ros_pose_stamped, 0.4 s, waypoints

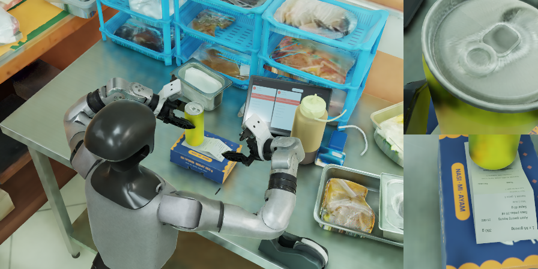R 288 -92 141, 2 88 -47, 100 -3 -2, 81. L 305 53 142, 47 -72 -51, -83 -56 1, 52. Camera -474 -498 1119, 56 37 -74, 55 -83 0
right_pose: {position: {x: 0.2883, y: -0.0923, z: 0.1413}, orientation: {x: -0.618, y: -0.594, z: -0.365, w: 0.364}}
right_gripper: {position: 0.0807}
left_pose: {position: {x: 0.3052, y: 0.0531, z: 0.1423}, orientation: {x: 0.770, y: -0.404, z: 0.433, w: 0.237}}
left_gripper: {position: 0.0524}

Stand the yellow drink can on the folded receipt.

right_pose: {position: {x: 0.2884, y: -0.0922, z: 0.1412}, orientation: {x: -0.618, y: -0.594, z: -0.365, w: 0.363}}
right_gripper: {position: 0.0814}
left_pose: {position: {x: 0.3051, y: 0.0531, z: 0.1421}, orientation: {x: 0.769, y: -0.405, z: 0.434, w: 0.237}}
left_gripper: {position: 0.0185}
